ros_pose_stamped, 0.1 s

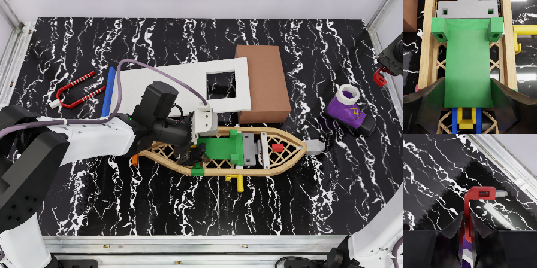R 484 -490 136, 55 -39 -74, -71 -68 -16, 6. L 298 -35 34, 0 -87 -50, -100 1 -1, 58. Camera -10 -11 724, 45 -1 -89, 0 -100 1
right_pose: {position: {x: 0.4842, y: -0.4899, z: 0.1359}, orientation: {x: 0.847, y: -0.392, z: 0.353, w: 0.066}}
right_gripper: {position: 0.0062}
left_pose: {position: {x: 0.2980, y: -0.0350, z: 0.0342}, orientation: {x: 0.608, y: -0.617, z: 0.356, w: 0.351}}
left_gripper: {position: 0.0581}

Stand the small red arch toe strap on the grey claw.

right_pose: {position: {x: 0.4567, y: -0.5113, z: 0.2000}, orientation: {x: 0.785, y: -0.453, z: 0.421, w: 0.038}}
right_gripper: {position: 0.0000}
left_pose: {position: {x: 0.2979, y: -0.0352, z: 0.0343}, orientation: {x: 0.607, y: -0.617, z: 0.356, w: 0.351}}
left_gripper: {position: 0.0443}
